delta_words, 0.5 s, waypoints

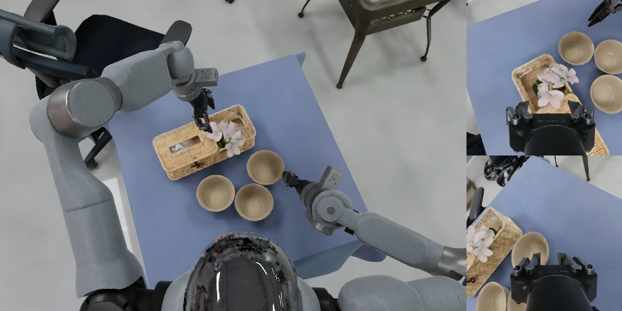R 163 1216 439, -22 79 57, 84 45 -29, 34. L -69 1140 592, 28 96 -1, -6 0 -100, 80. Camera 1307, -1 92 38, 100 1 0

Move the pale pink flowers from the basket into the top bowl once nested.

R left 16 down 46 away 26 cw 2 open 1 L right 25 down 69 near 4 tipaway 0 open 1
